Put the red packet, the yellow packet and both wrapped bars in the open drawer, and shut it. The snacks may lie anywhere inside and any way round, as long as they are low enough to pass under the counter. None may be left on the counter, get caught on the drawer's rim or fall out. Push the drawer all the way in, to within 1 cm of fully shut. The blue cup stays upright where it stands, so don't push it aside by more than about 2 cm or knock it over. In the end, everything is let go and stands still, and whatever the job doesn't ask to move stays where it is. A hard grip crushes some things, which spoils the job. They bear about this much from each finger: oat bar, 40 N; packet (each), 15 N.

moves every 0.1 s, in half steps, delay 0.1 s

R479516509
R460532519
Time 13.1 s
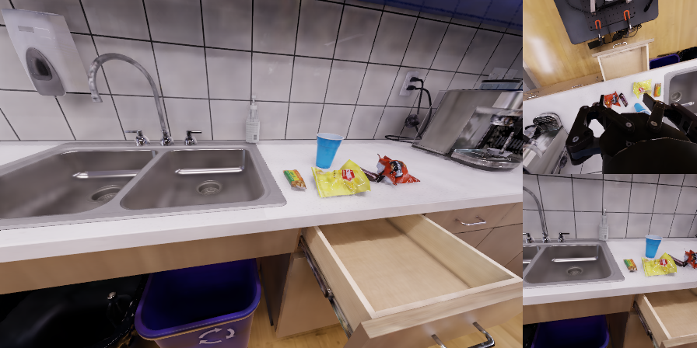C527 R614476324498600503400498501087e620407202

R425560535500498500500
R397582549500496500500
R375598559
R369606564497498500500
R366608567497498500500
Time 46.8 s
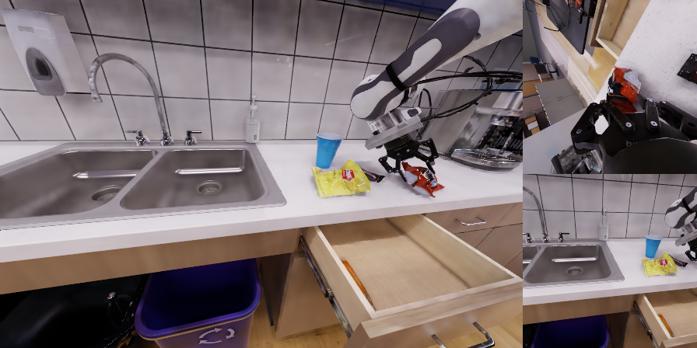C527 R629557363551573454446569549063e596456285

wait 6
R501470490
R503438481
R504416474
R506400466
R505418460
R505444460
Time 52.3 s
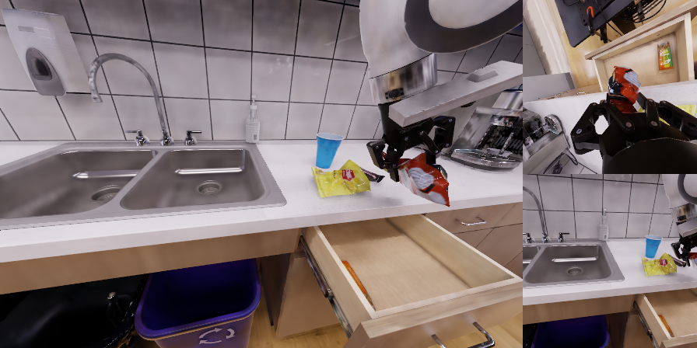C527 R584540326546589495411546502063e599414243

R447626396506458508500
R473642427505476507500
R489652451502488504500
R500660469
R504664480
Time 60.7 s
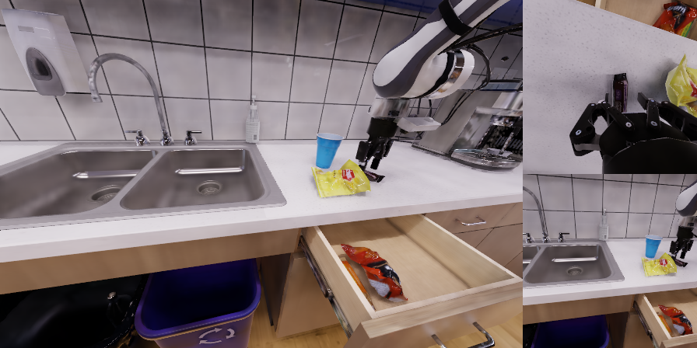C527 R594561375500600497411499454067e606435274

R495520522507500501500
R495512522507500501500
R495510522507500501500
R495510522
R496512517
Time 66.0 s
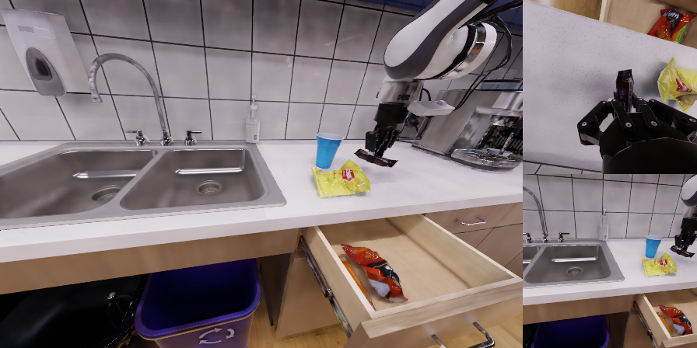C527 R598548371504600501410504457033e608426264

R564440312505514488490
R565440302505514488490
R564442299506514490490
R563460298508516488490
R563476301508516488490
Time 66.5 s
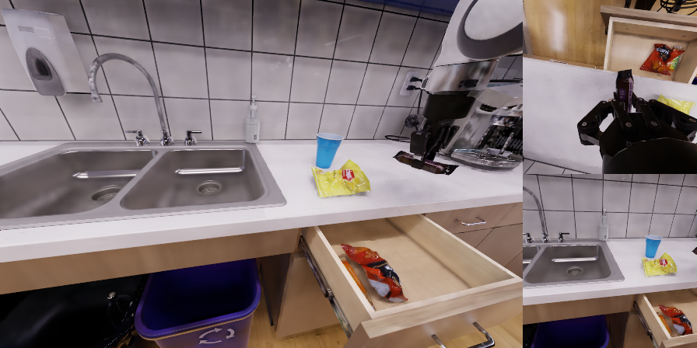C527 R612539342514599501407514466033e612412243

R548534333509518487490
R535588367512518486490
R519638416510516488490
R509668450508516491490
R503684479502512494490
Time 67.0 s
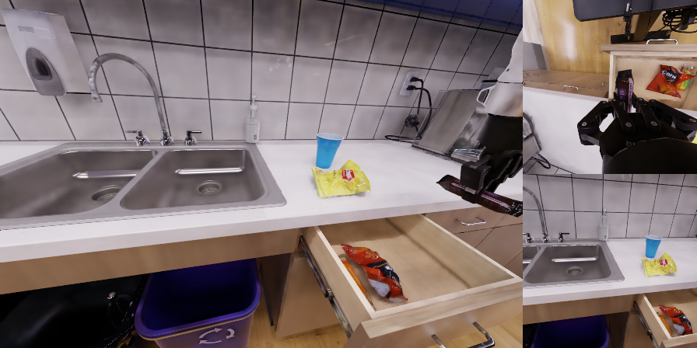C527 R618552319525597506406526477033e615410234

R501692496501510496490
R505696504498508499490
R505696512
R506670518
R503648521
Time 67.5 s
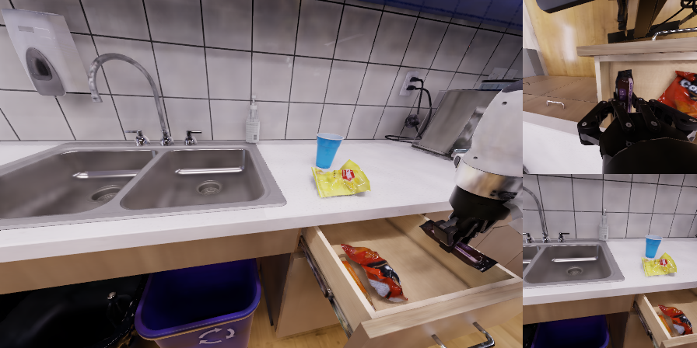C527 R618580316526596506405526481033e610420257

R503616521
R503590521
R503556518
R503532515
R504516514
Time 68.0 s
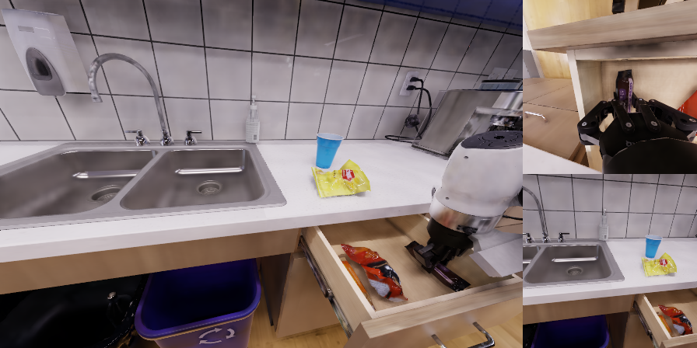C527 R618598317527596505406527481033e603434273

R504508511
R502504510
R502506507
R502506504500500500514
R500506503500500500514
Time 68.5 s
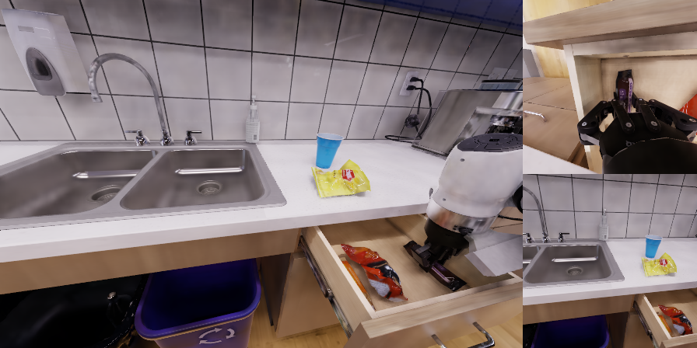C527 R619599318527596505406527481033e602435274

R502504501500500500514
R500502500500500500507
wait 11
R497466500
R494432498
R493378496
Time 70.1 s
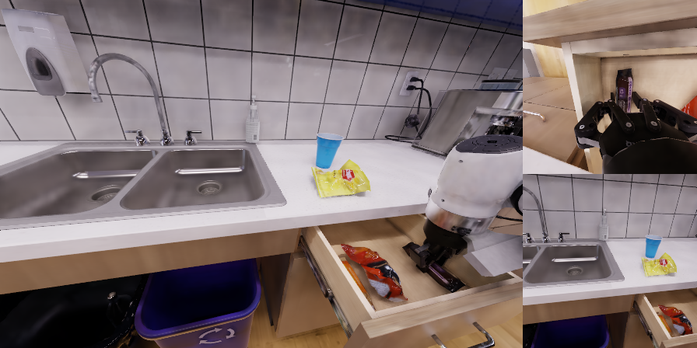C527 R618599320526596506406527481046e603433271

R494332489
R477308490493488499500
R458302490487476502500
R419330499482454506508
R390364508477438509508
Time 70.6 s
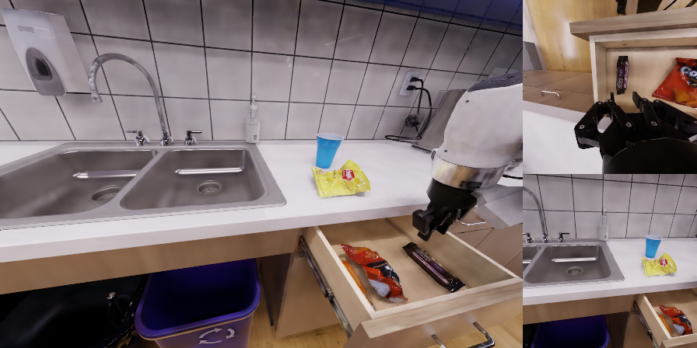C527 R610571326525597508408526472049e609419256

R371392518474426509510
R365410529472422508500
R361416542474420509509
R359418550475418510500
R355422555477416512509
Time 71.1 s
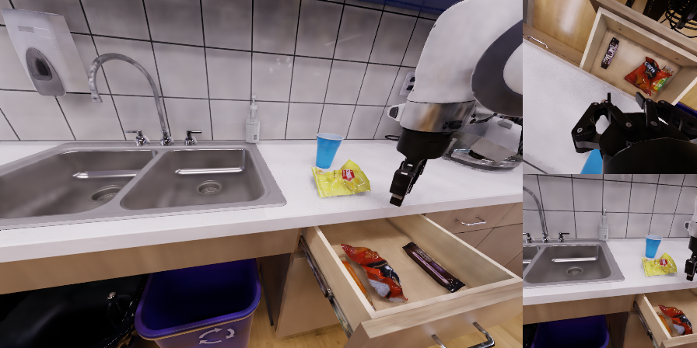C527 R586554332517598507427517433061e608414246

R353430558477416512505
R344450561478416513508
R337466563478414513500
R339488562480420514507
R343504560480424514500
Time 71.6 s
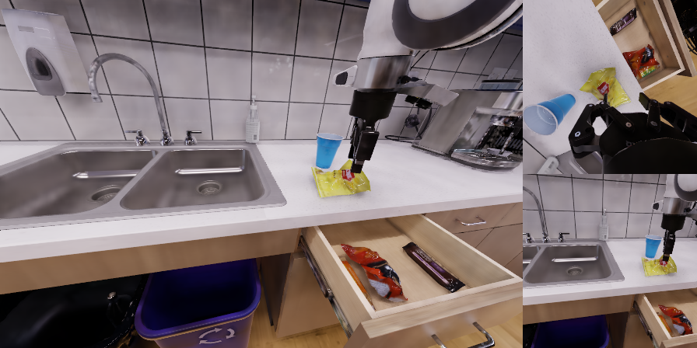C527 R558541344508599507471509405073e603416250

R376512546482440511505
R405512537484454510500
R443508520486472507500
R467500508488484505500
R483494498489490504500
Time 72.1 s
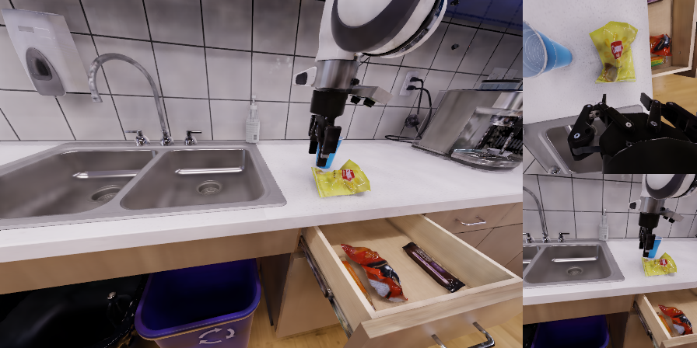C527 R540543353502600504501504400078e599425261

R485490493490492505500
R488488490492494503500
R488490487492494503500
R491492489492496503500
R495494493495498503500
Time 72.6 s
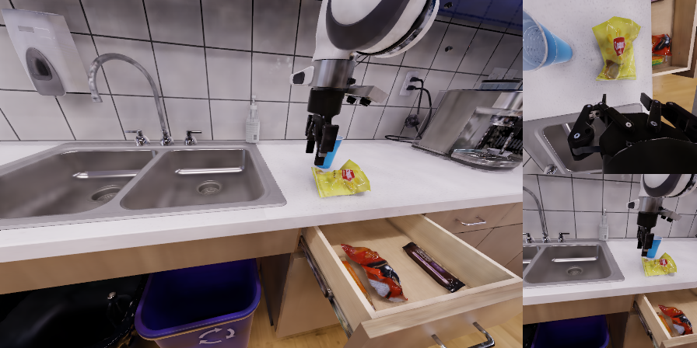C527 R538542353501600502503502400078e599425262

hold
hold
hold
hold
hold
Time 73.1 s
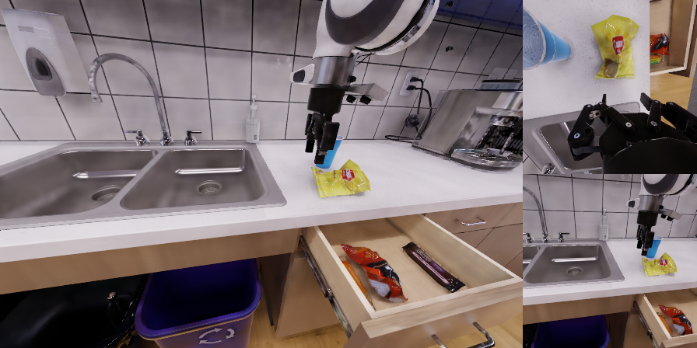C527 R538542352500600500504500400078e599426263

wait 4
R500530500
R501560498
R503592500
R503614503
R512608505
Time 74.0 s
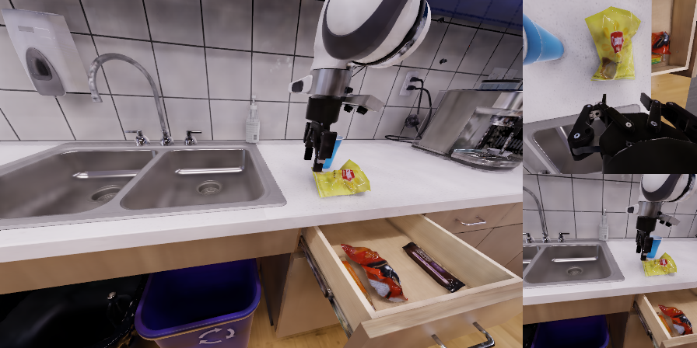C527 R538551351499600497504497400078e599429266

R519592506507500498500
R531556510508502497500
R542526512508506497500
R555506519510516495500
R565498522510526495500
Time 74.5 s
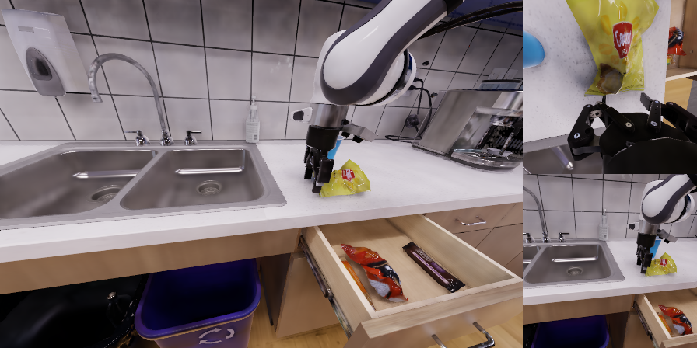C527 R542563352499600496502496400078e598434271

R574496519508534497500
R578496514508536497500
R579494507507538498500
R578494501507540498500
R576494494506540500500
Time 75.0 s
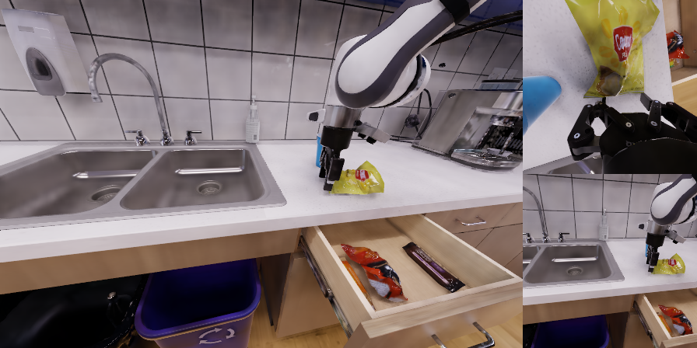C527 R555564357500600497480497402078e602433271

R577492490506540500500
R573490486506538500500
R568488485507536498500
R548488484507526498500
R527488484507516498500
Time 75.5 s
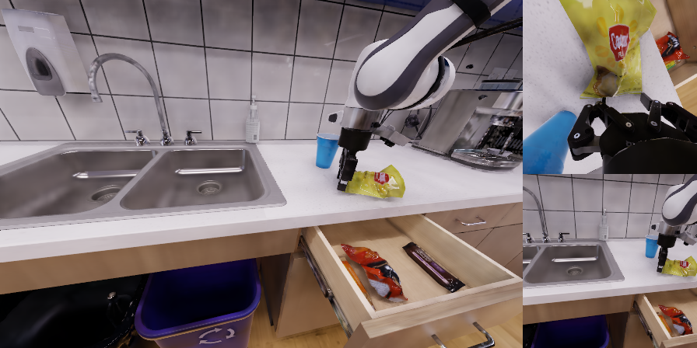C527 R567564357500600497460497409078e604431270

R494470495506510500500
R471452506507506501500
R467404508506506500500
R469362508504504498500
R513362498486506507500
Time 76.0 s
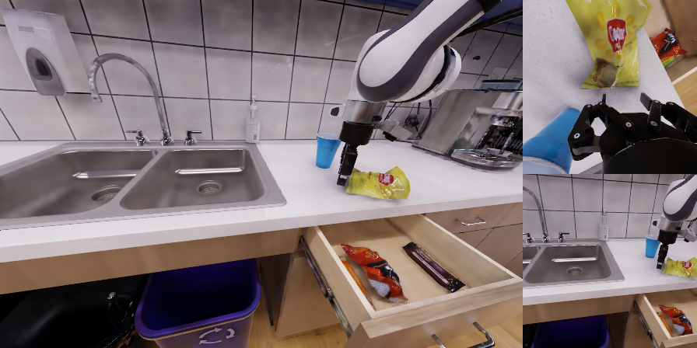C527 R563556359499600499457498410078e606429268

R552378489470508516500
R595422484450510528500
R622462487439510534500
R627490493435510539500
R616506500435510539500
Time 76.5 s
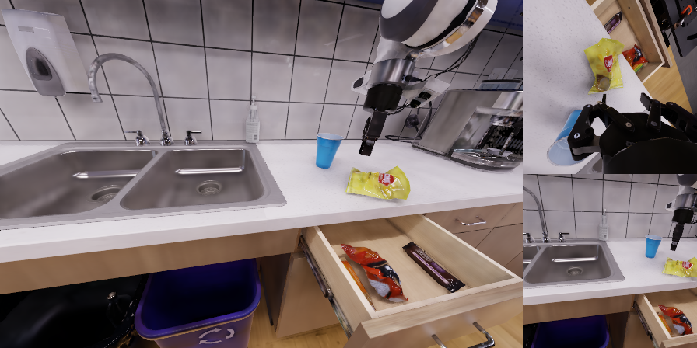C527 R579538354483594469454465418078e613428267

R583514508447506531500
R555516513459504523500
R523514517477502512500
R503508515488500505500
R495500512
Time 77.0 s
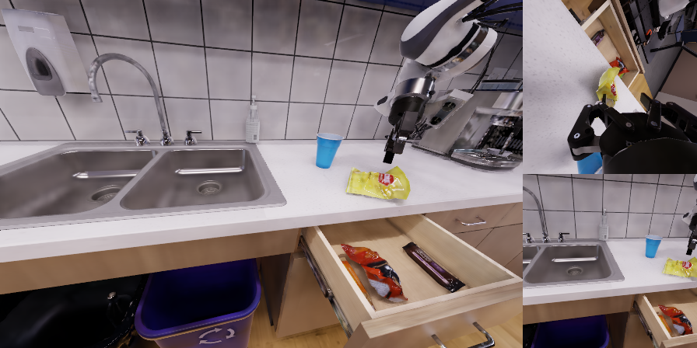C527 R592540354467579448459438432078e623440278

R495496509
R499494507
R500498506
R502502504
R503504503
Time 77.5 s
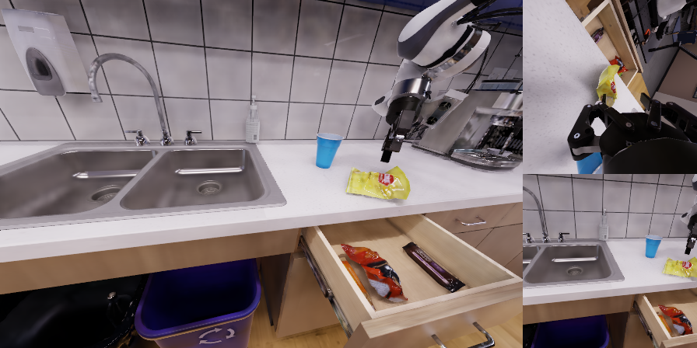C527 R591539355467578447461438432078e623442280

R504506501
R504504501
hold
hold
hold
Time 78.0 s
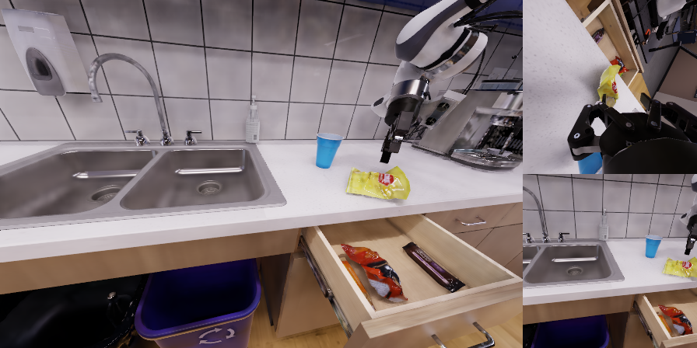C527 R591540355467578447459438433078e622444281

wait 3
R503516508
R507534519
R504554514
R500570506
R494570498
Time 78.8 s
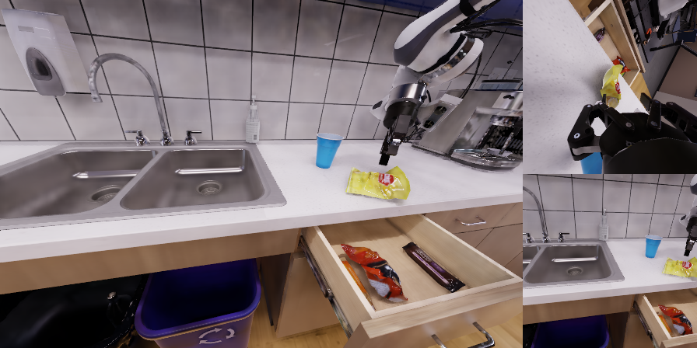C527 R592543356467578446459437434078e622445282

R491564495
R489554491507498498500
R490548484507498498500
R493542481507498498500
R493538478507498498500
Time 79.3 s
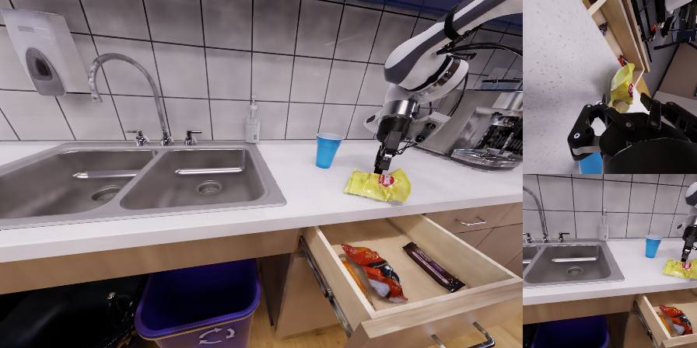C527 R589554354467577445459436435078e621449284

R497528485507498498500
R500518487507498498500
R502510491506498500490
R505506494507498501490
R505506494508498499493
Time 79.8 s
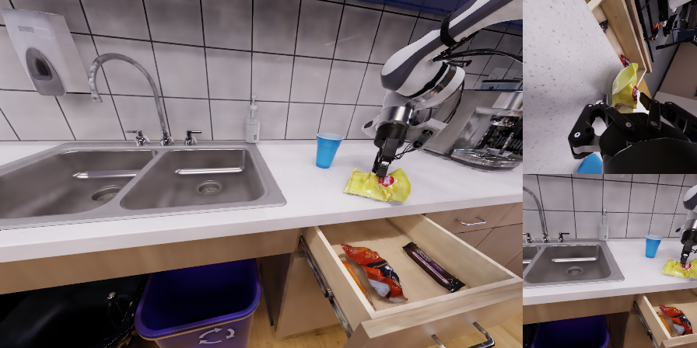C527 R588557353467577445458436435071e621449284

R505506494507498501500
R505502491
R505500488
R505500491
R504500493
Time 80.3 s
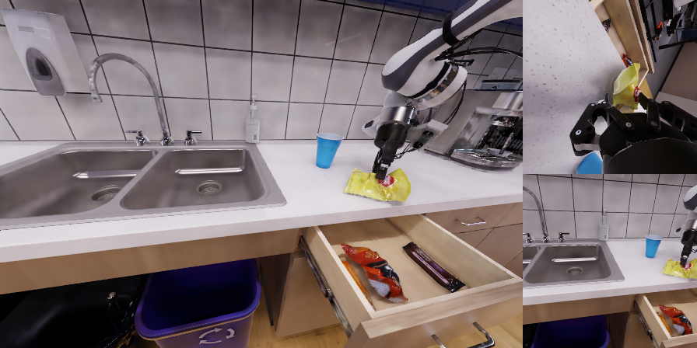C527 R588557352468579447459438433067e621447283

R503500497
hold
R499502504
R499504507
R499504507
R499504507
R499504507500500500490
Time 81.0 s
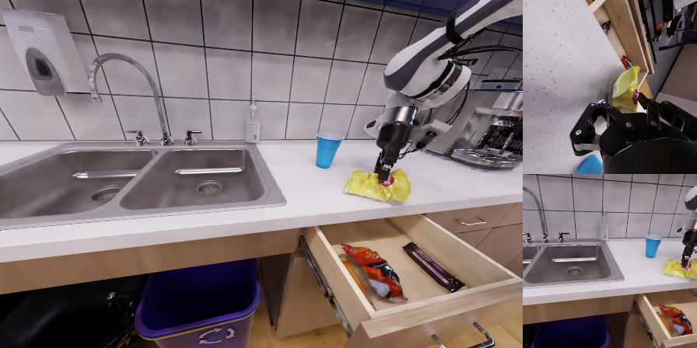C527 R589557352468579447459438433067e621446283

R499504507500500500490
R499504507500500500493
R499504507
R499504507
R499504507
R499504507
R498504506
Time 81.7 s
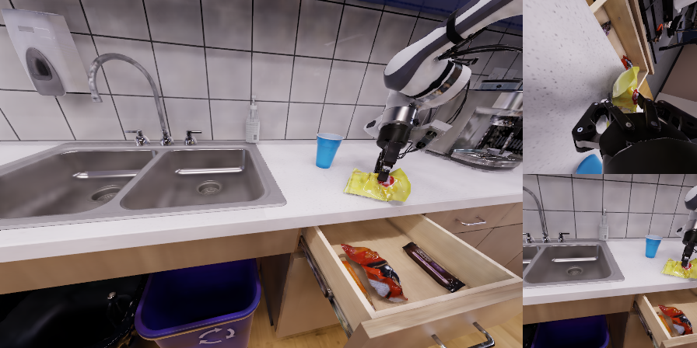C527 R589557352468579448459439433058e621446283

R498504506
R497504503
R501474493
R503442481
R504418474
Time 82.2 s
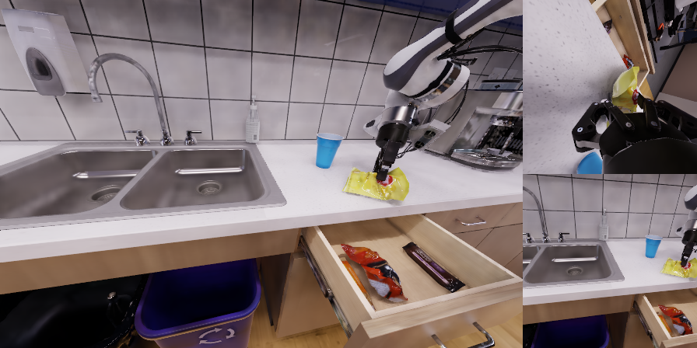C527 R589557353468579448459439432058e622446282

R506398466
R506410466
R503434466
R500460463
R497476463493502499500
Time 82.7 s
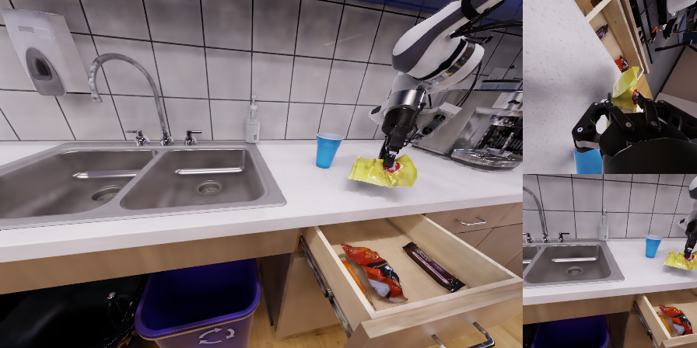C527 R590546353468580449460440431058e622442280

R497480463493502499500
R497478466494502498500
R498478472
R497480479
R497488485
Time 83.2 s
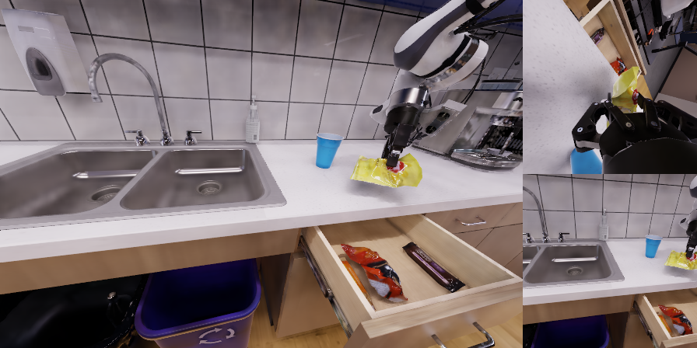C527 R590545350469579447459439432058e622440279

R498496493
hold
R497504503
R498506506
R498504509
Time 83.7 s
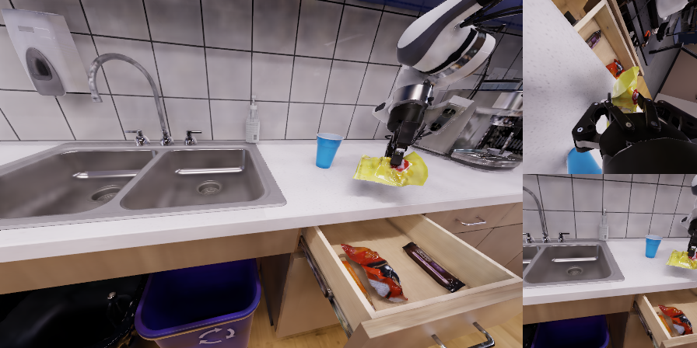C527 R590543348469579447459439433058e621438277

R498504509
R499504507
R499504507
R499504507
R499504507
R499504507
R499504507
R499504507
R499504507
R499504507
R499502504
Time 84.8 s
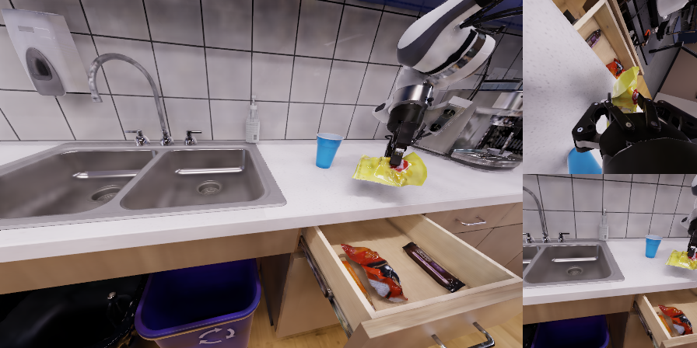C527 R590544348468579447458438433058e622438277

hold
hold
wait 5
R512482476503510497500
R522466453505518491500
R537436411509534484500
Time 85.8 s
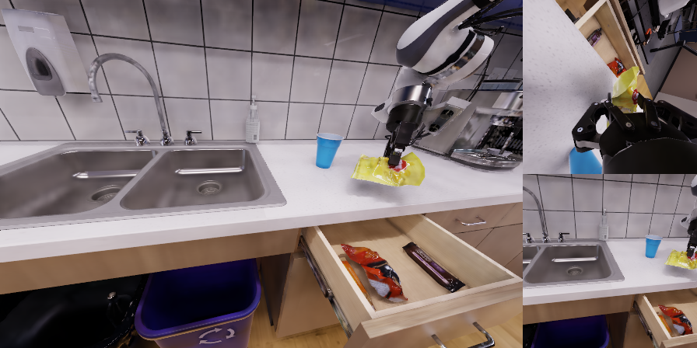C527 R590544349468579448458439433058e621437275

R550408371510544477500
R560390338513554472500
R564386318515560471500
R560436317516572469500
R555488323518580470500
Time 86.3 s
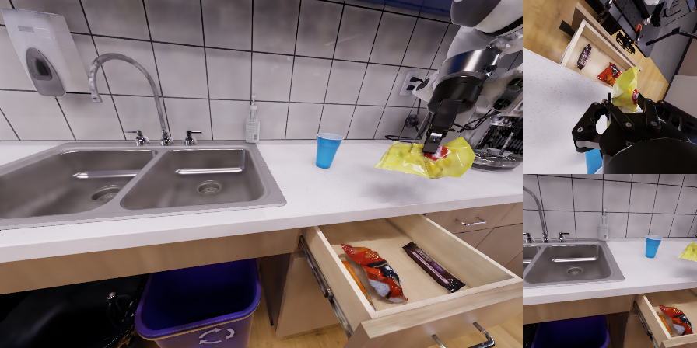C527 R600527333465587466431451447058e620417252

R539572359517580475500
R525634395513574479500
R514670425507560485500
R506684447503548490500
R500682463501532493500
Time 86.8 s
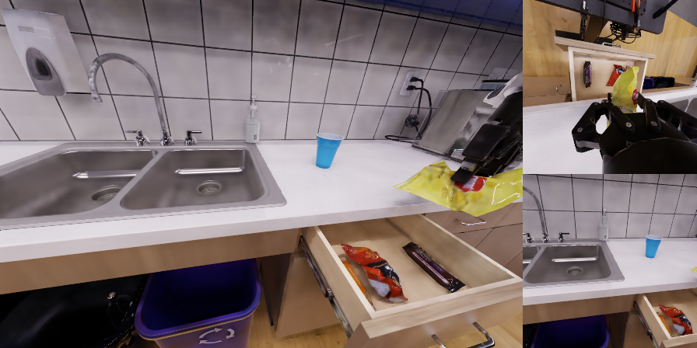C527 R605545318465593491410464477058e617410235

R498678475500520494500
R496676480498510496500
R497676485
R496656486
R494638495
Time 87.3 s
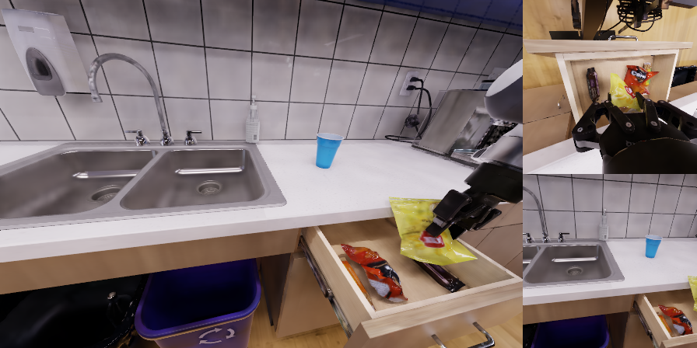C527 R605573315467594494407466486058e620417252

R492606503
R491584508
R493552508
R493526505
R493510502
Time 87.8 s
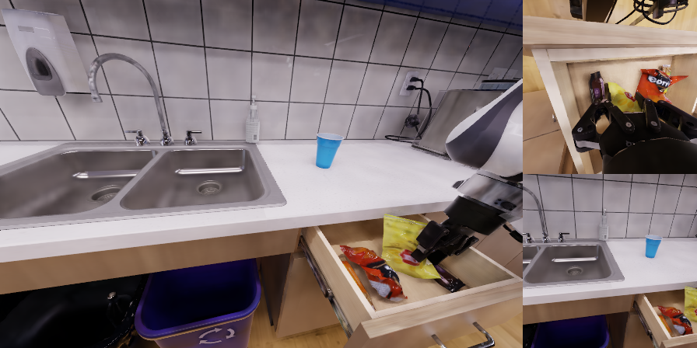C527 R605590315468594493407467486058e622427267

R493504502
R492504501
R492504501
R493504499500500503524
R496504499500500503524
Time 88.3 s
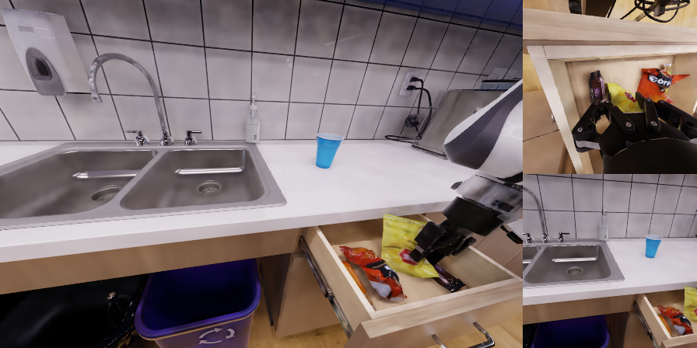C527 R605591315467594493407466486061e623428268

R497502497500500500521
R501502496500498500512
R502500494
R502498494
R501498496
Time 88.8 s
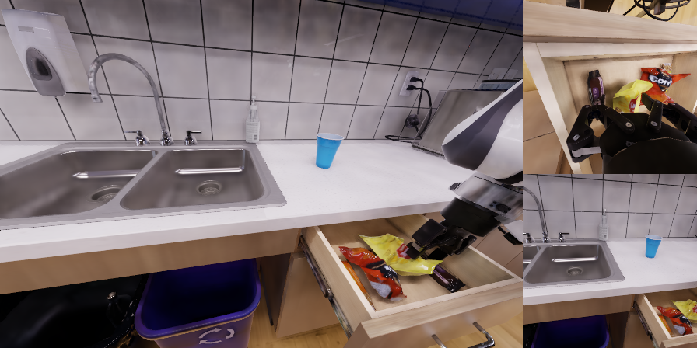C527 R604591316466594494407466486082e624429268

R501498496
R501498496
R501498496
R501498496
R501498496
R501498496
R501498496
R501498496
R501498496
R503498497
R503498497
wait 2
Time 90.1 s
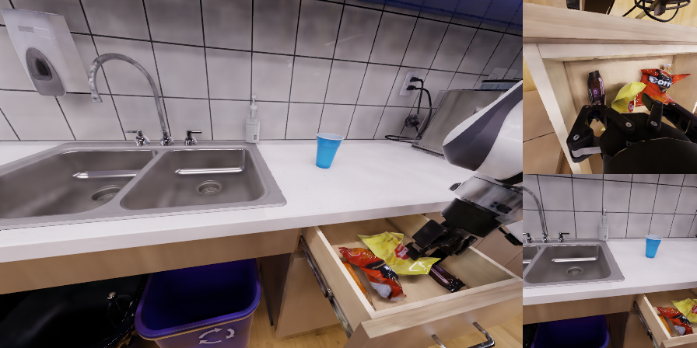C527 R605591315467594493407466485082e624428268

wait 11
R507474501
R516448503
R525422505
R527404505
R522388495
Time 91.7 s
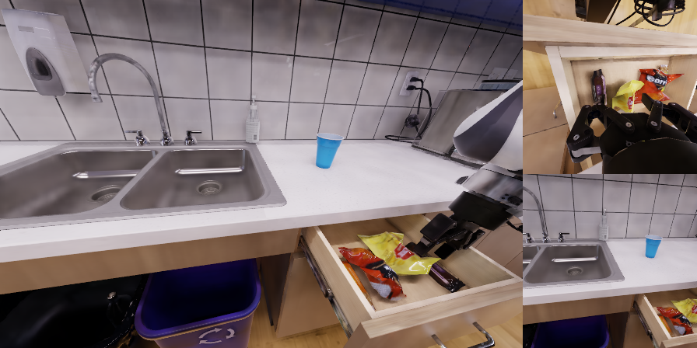C527 R608584316466594493408465484082e623423261

R515378486
R512368455500502494479
R511360425501502493479
R516366392503502490463
R520374369503502490473
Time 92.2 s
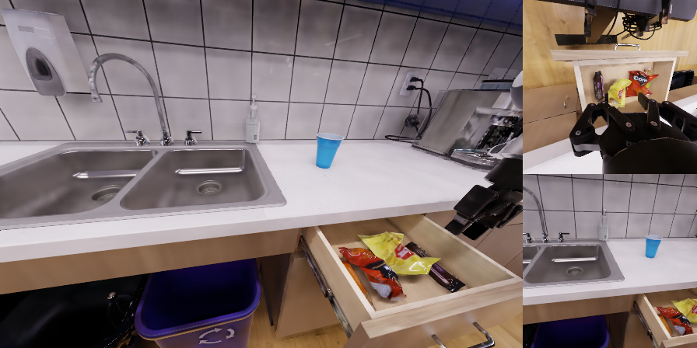C527 R612564311467594492407466483064e620413243

R522440358505500488460
R525502358506500487468
R521572378505500488462
R521618408506498487471
R516634448505500491478
